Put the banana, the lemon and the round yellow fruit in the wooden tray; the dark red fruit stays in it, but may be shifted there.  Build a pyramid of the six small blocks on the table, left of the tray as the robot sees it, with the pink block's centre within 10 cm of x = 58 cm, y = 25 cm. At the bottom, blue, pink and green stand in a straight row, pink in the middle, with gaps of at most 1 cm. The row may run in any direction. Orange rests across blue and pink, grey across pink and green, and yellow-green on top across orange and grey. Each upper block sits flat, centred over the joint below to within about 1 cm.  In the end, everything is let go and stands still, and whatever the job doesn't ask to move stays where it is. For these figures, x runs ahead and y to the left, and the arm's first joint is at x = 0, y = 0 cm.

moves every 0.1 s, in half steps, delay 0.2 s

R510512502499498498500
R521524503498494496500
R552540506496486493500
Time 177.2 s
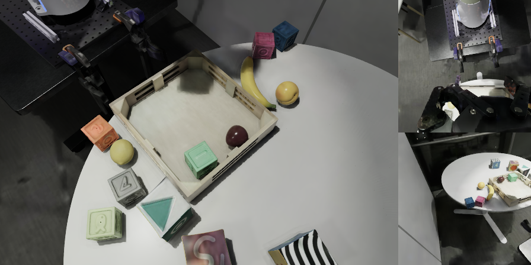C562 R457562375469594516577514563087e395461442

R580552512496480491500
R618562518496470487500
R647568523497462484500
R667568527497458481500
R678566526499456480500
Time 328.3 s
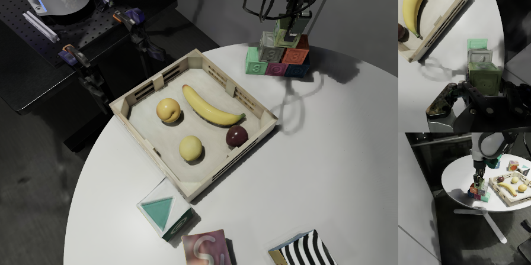C562 R557611378499600500509500600054e457486400

R503510501
R500508500
R500508500
R498508501500500500534
R498508501500500500534
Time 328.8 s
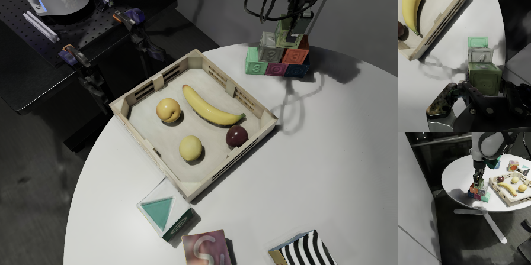C562 R558611377500600500509500600054e457487400

R498508501500500500534
R498508501500500500525
R498500501500500500512
R500494500
R500490500
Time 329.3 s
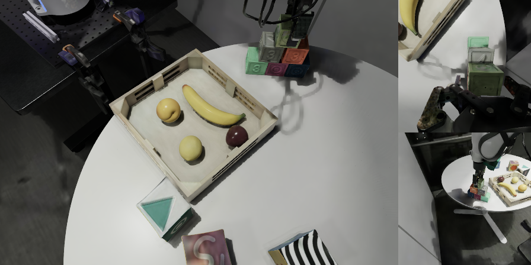C562 R558614378500600500509500600087e458488400

R500490500
R500490500
R500490500
R498490501
R497492499
R496476500
R496458500
R494422501
R487390502
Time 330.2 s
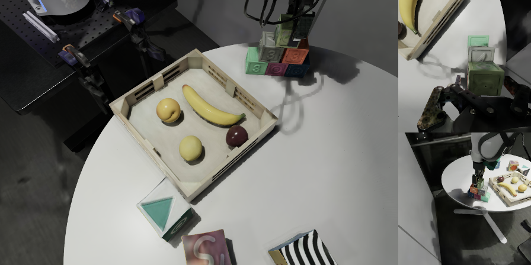C562 R559613377501600500509500600087e458487400

R464376486
R441374471
R426406458506498504500
R416440457508498503500
R423472471511496504500
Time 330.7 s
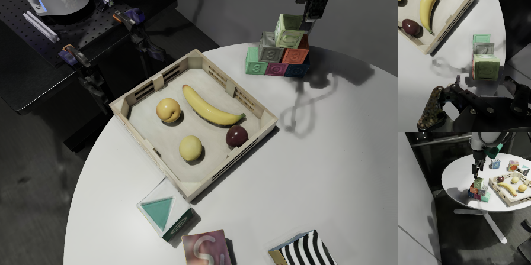C562 R558595371501600496510504599087e453482402

R435488490511496504500
R454494507510496502500
R467492519510496502500
R476488523509496500500
R478486524509496500500
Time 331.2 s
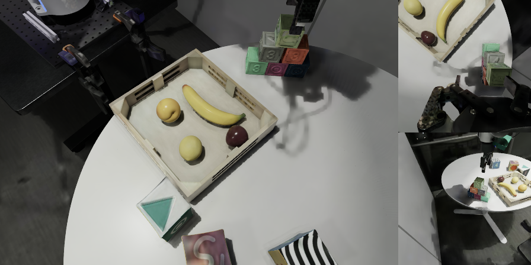C562 R550593364500600496510504599087e448478402

R478486522509496500500
R478486522509496500500
R478486522509496500500
R478486522509496500500
R478486522509496500500
R479486517506496499500
R482488509
R487492504
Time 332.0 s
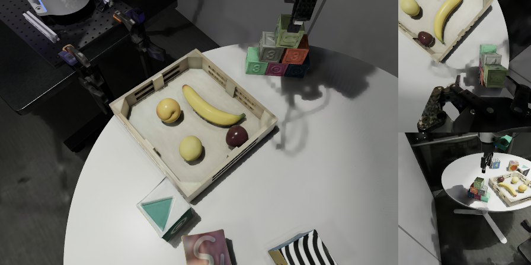C562 R550592366500600499509501600087e447477402

R495498503
hold
hold
hold
hold
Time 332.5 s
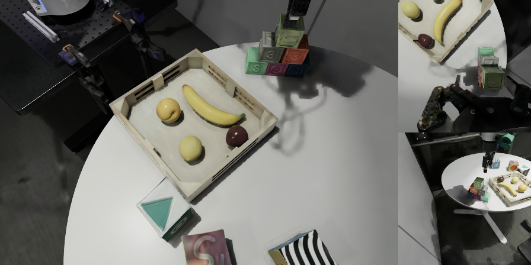C562 R548591366500600499508501600087e445476403

hold
hold
hold
hold
hold
hold
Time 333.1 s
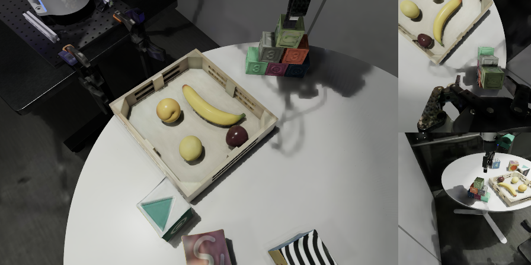C562 R548591366500600500508500600087e445476403

hold
hold
hold
hold
hold
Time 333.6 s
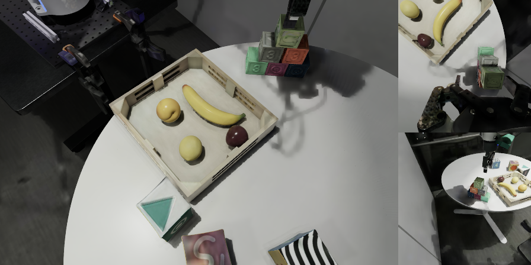C562 R548591366500600500508500600087e445476403

done
